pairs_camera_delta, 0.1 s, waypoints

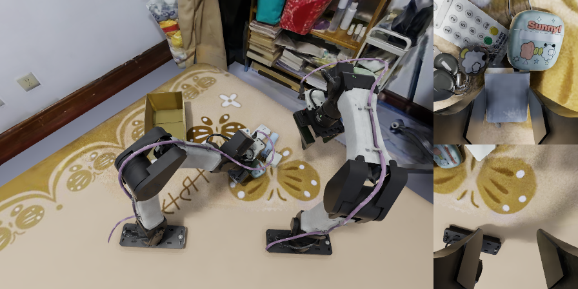R 302 -8 768, -9 36 93, 94 -28 20, 69. L 86 99 921, 46 15 88, 62 66 -43, 52. Camera 846, 1 -55 -83

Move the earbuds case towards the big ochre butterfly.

R: position x=+1 y=+0 z=+0 rotation rx=+0.1 ry=-0.1 rz=-0.3 grip=-1 | L: position x=+0 y=-1 z=+0 rotation rx=+0.2 ry=+0.0 rz=-0.2 grip=-42
